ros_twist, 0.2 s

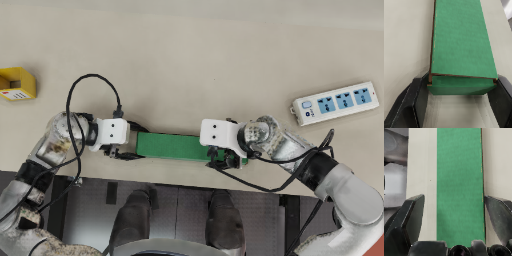R 246 -37 52, -13 56 -81, 99 7 -11, 58. L 243 112 20, 3 -82 -57, -100 -5 1, 51. Camera 132 -12 852, 19 3 -98, 14 -99 0

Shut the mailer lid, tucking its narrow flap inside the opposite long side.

right_twist: {linear: {x: 0.009, y: -0.004, z: 0.069}, angular: {x: -0.03, y: 0.04, z: -0.08}}
right_gripper: {position: 0.058}
left_twist: {linear: {x: 0.007, y: 0.001, z: 0.006}, angular: {x: 0.02, y: 0.00, z: 0.06}}
left_gripper: {position: 0.040}
